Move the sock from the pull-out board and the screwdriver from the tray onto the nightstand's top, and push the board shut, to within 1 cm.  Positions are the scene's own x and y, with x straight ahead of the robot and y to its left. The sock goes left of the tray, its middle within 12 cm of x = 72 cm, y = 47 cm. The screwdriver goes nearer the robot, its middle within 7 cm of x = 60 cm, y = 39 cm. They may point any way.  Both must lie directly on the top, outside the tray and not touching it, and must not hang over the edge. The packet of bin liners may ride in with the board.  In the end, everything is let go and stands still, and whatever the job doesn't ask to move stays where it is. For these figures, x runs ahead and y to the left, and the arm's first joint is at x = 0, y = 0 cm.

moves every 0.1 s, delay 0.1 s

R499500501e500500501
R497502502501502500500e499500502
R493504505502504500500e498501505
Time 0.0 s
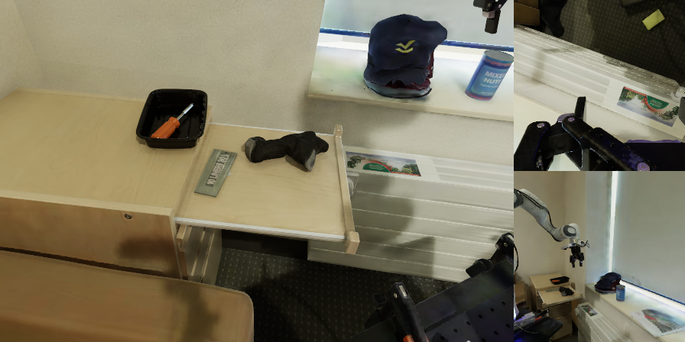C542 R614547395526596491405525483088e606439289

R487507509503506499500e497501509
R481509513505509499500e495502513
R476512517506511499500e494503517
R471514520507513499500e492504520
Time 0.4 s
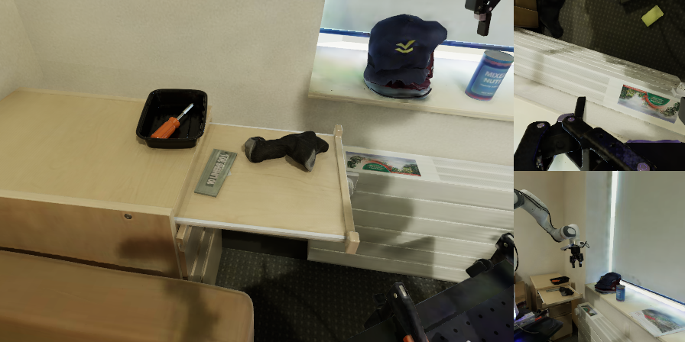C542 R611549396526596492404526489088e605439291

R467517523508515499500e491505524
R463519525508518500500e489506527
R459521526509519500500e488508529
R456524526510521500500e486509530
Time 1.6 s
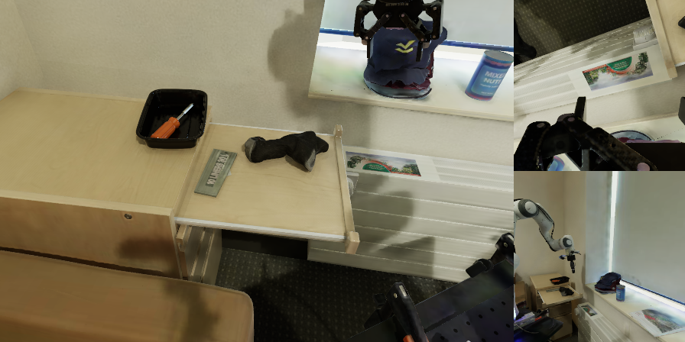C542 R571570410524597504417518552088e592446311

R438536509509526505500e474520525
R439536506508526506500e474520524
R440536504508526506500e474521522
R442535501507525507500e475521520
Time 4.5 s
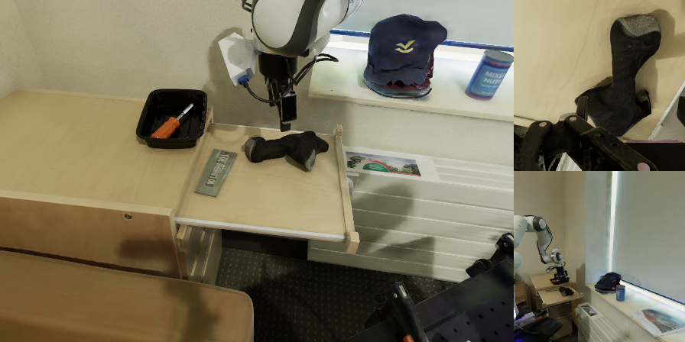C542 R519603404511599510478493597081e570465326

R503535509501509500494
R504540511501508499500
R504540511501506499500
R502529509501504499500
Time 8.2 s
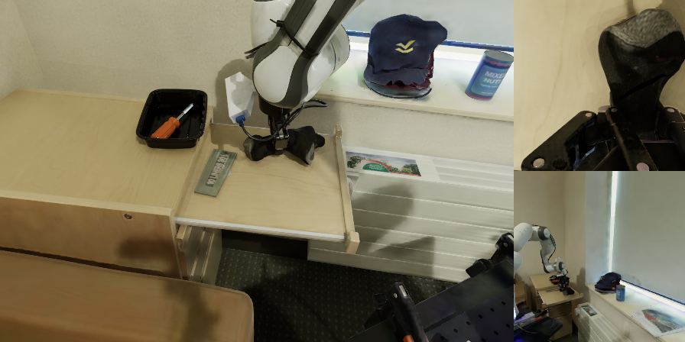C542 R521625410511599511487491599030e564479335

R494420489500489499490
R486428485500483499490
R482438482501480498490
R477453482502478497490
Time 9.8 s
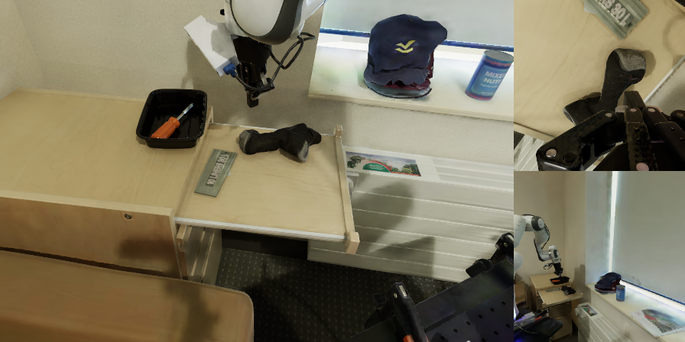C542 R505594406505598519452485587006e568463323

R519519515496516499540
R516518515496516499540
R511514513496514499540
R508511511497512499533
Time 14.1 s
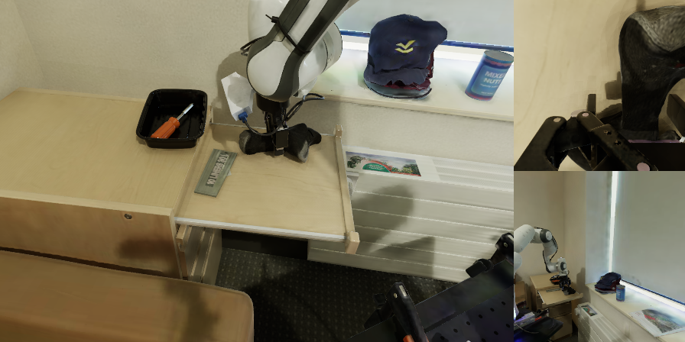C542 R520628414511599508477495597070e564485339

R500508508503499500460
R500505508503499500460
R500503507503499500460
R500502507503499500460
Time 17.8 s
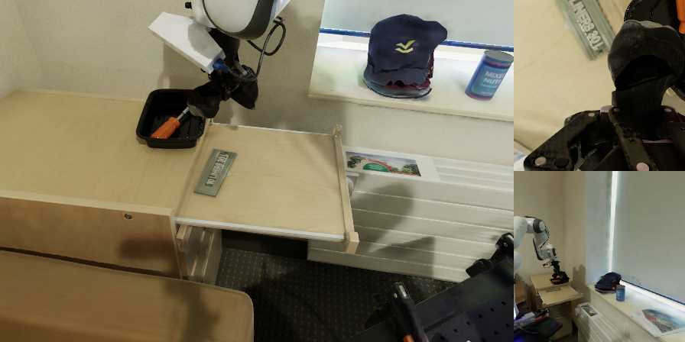C542 R486589406497597525423482561025e565467325

R451499495503477500490
R450500495504477500490
R449500496504476501490
R449500496504476501490
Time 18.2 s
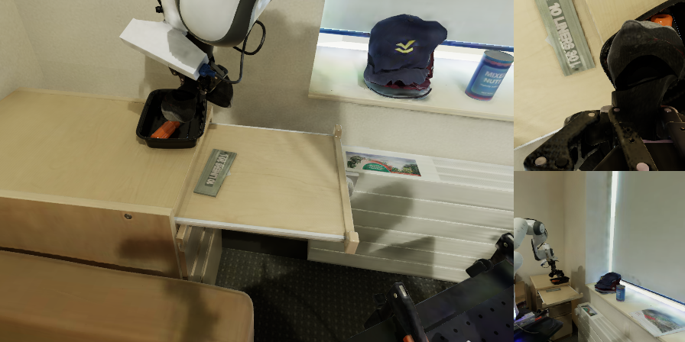C542 R473589402492596528411480542025e562470325

R449499496503476500490
R449499497503477500490
R449499497504477500490
R449499497504477500490
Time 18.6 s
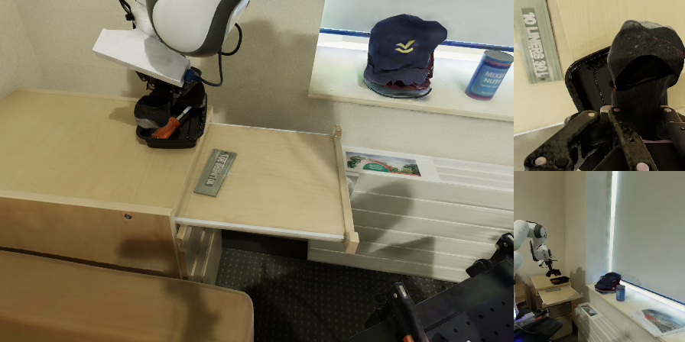C542 R459590399485595528404479520025e558474326

R448499497504477501490
R448499497504477501490
R448499498504477501490
R448499499504477501490
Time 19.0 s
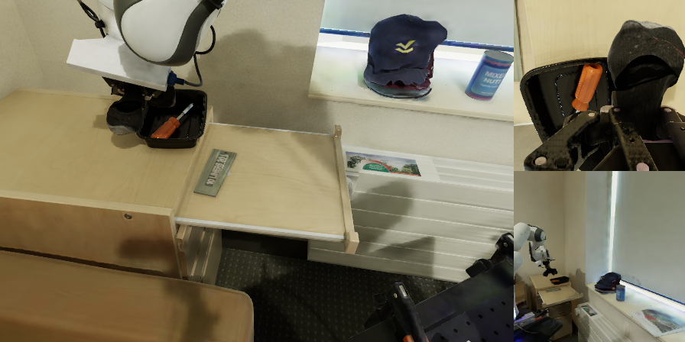C542 R445590395478594528402478498025e554481327

R448500499504477501490
R449505499504477500490
R451510500504477500490
R458521502504478499490
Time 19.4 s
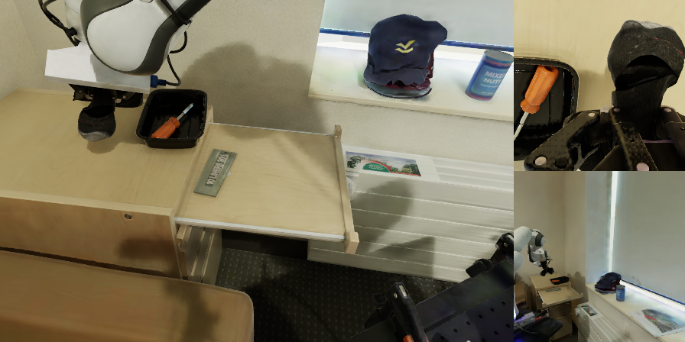C542 R431591391471592526406477475025e549489328

R464529505503480499490
R474537509503484499490
R481540511502487499490
R487529512502492500490
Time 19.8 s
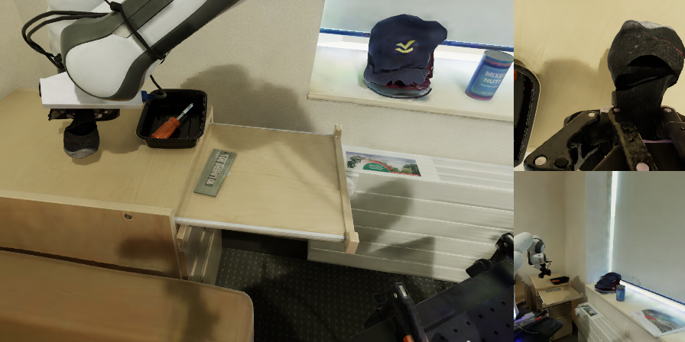C542 R421600388467592522412478457025e544502328

R490524513501495500490
R492518513501497501490
R493516512
R495514511
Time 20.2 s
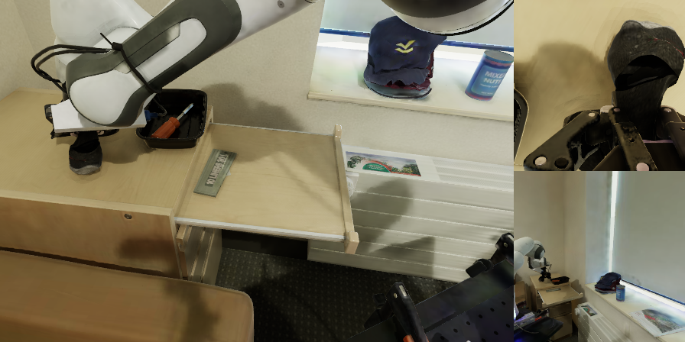C542 R419610389466592521414479453025e542513328

R495512510
R497514507
R498517505
R500520503
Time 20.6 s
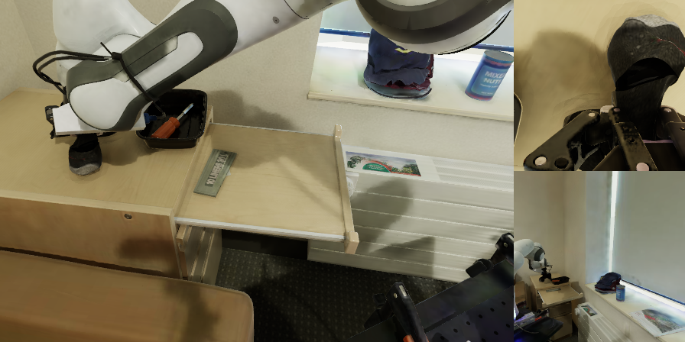C542 R418611391464591522415478453025e542517328

R501523501
R503526499498498498490
R504527498498498497490
R505527496498498497490
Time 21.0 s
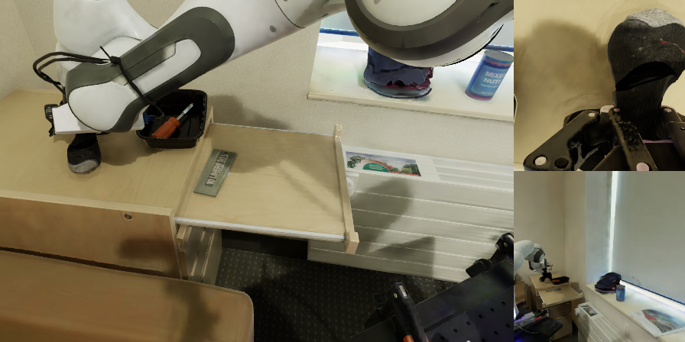C542 R416612393463590524415478452025e541520327

R506527494497498497490
R508526493497498496490
R508526493497498496490
R508521495497499497490
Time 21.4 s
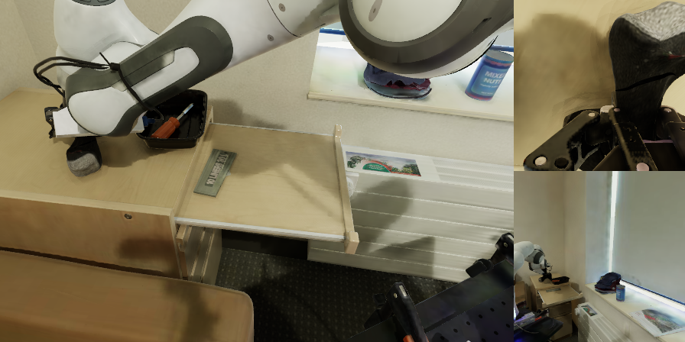C542 R416615392464590523415478452025e541522327

R505508502
R502497506
R502496505
R502497503
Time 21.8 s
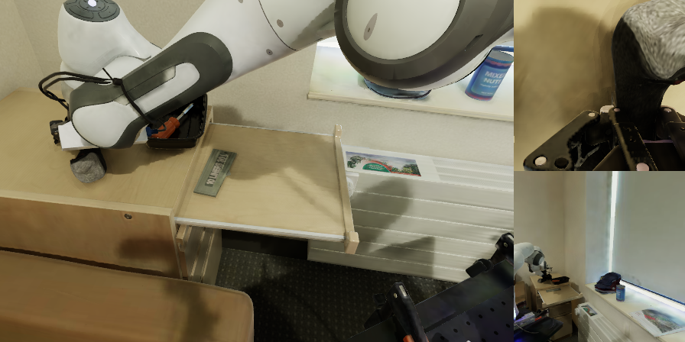C542 R418619391465591522415479452025e540525326

R501498502
hold
hold
hold
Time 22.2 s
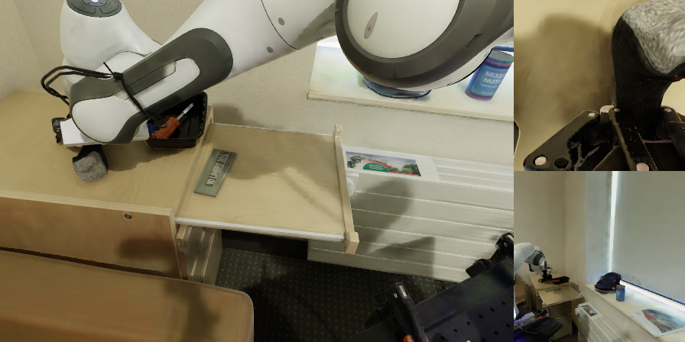C542 R418618392465591521415479452025e541525326

hold
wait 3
R500499499500500500536
R500499499500500500536
R501497499500500500536
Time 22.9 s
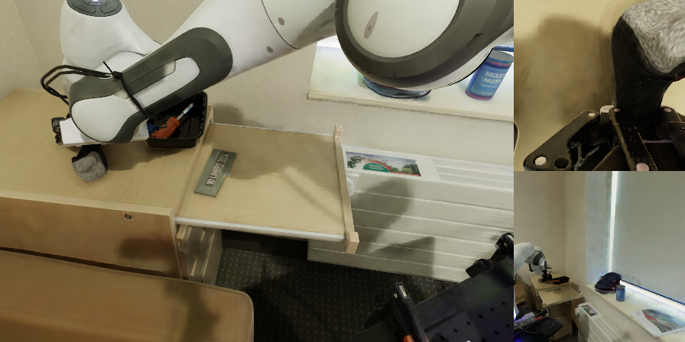C542 R418618392465591521415479452029e541525326

R501496499500500500529
R504486497500500500520
R506476496500500500512
R511459493500501499500
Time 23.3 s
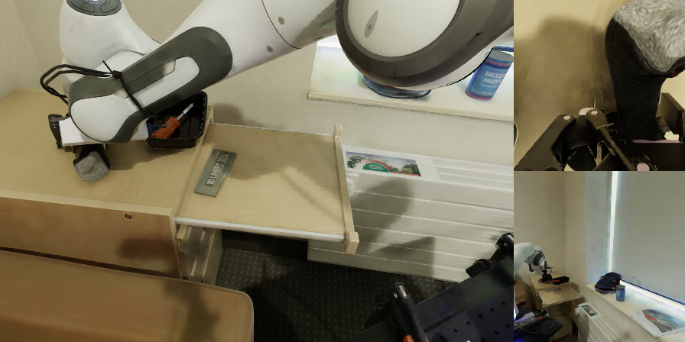C542 R418618392465591521415478452060e541524327

R516445491499503499500
R525443492496510498500
R533446494494517497500
R544460501491521495485
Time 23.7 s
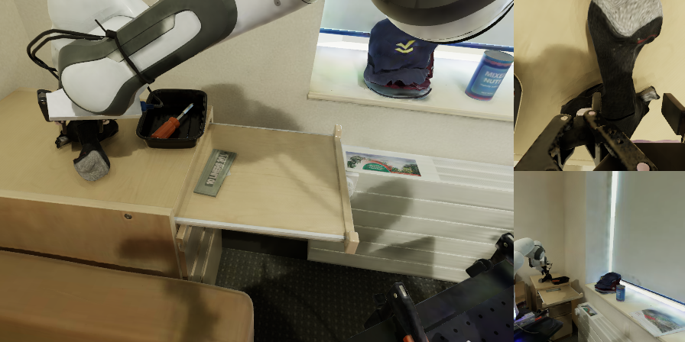C542 R418604392465591521413477456061e543512328

R551472507490524494485
R554485515491525494488
R555493520491525494500
R554498523492525495500
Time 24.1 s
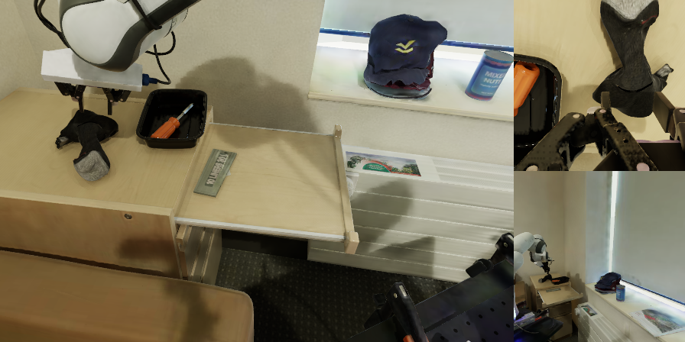C542 R428595395472594519405477477047e547500330

R551500523492525495500
R550500524492525495500
R547499523492525495500
R536497515494519496500
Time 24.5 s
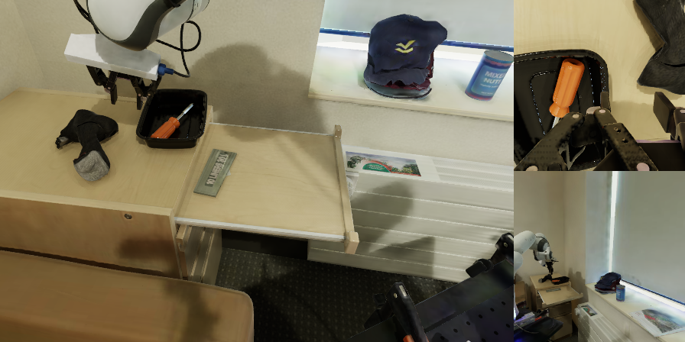C542 R441596403480597515402479502047e550497333

R531496514495517497500
R527496513496516497500
R526496513496515497500
R524496513497514497500
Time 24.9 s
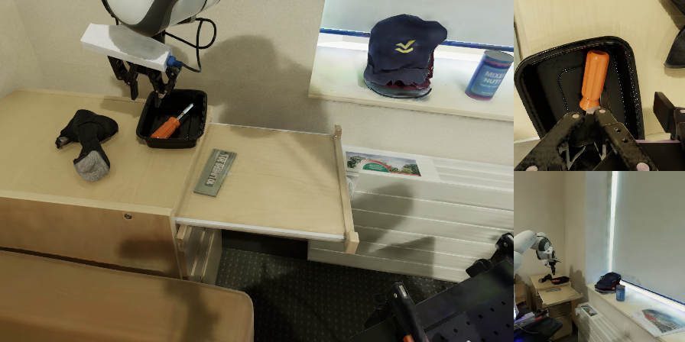C542 R448596408484598512403482518047e553497335

R521496512498511497500
R518496511499509497500
R515496509500507498500
R514496509500506498500
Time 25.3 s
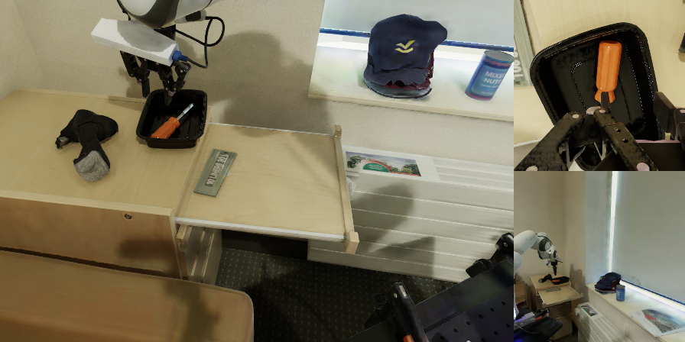C542 R453596411486599510405484525047e554497336

R514496508500506498500
R515496509500506498500
R514496508501506498500
R512496506501505498500
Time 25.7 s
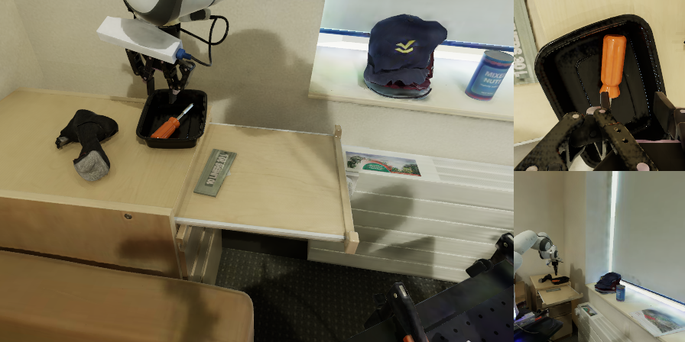C542 R455597413487599509405484528047e555497337

R510496504501504498500
R508496503501504498500
R508496502501504498500
R508496502501504498500
R508495502501504498500
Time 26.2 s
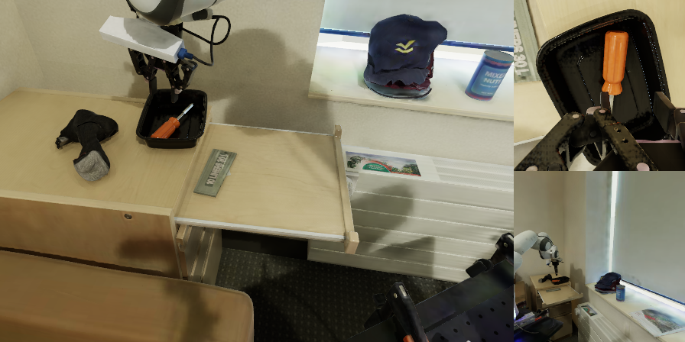C542 R456597413487599509406485529047e555497337

R507496502501503498500
R505497500
R503498498
R502500497
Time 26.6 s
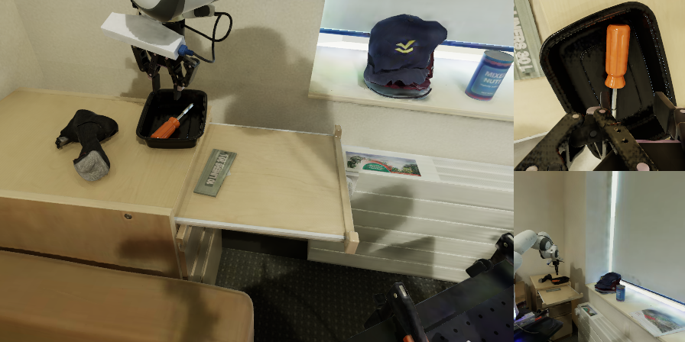C542 R457595415488599510406485532047e555496337

R501501497
R501501499
hold
hold
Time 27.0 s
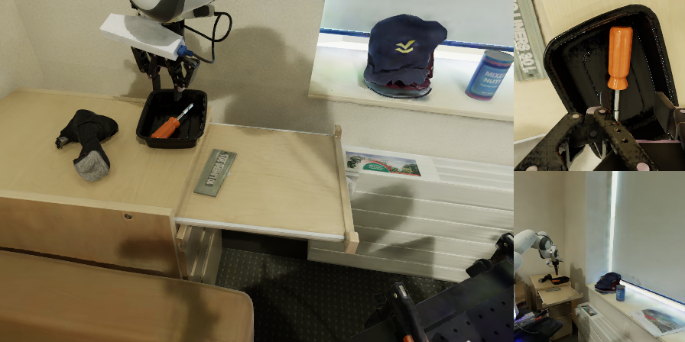C542 R458595414489599511406486532047e555495336

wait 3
R498511500
R497521500499500500500
R496535500499501500500
R493544502498502500500
R491538504
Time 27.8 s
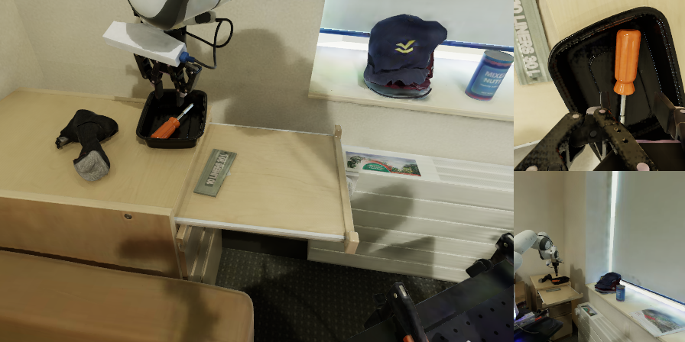C542 R459600412491599509406489532047e555497337

R487536507
R486532509
R486529510501501503500
R486526510502501503500
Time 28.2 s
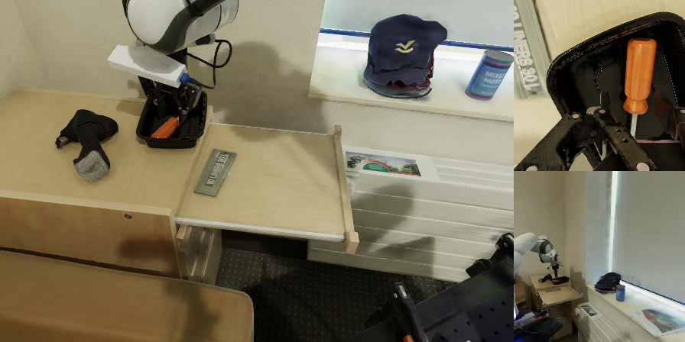C542 R459609412493599507406491533047e553503337

R487523511502500503500
R488520511502500503500
R488518510502500503500
R489517510
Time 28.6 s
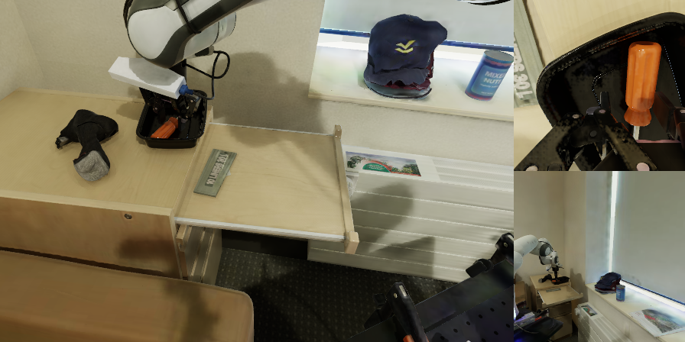C542 R458615412492599507406490534047e552508337

R489516510
R490516510
R490515510
R491513509502500502493
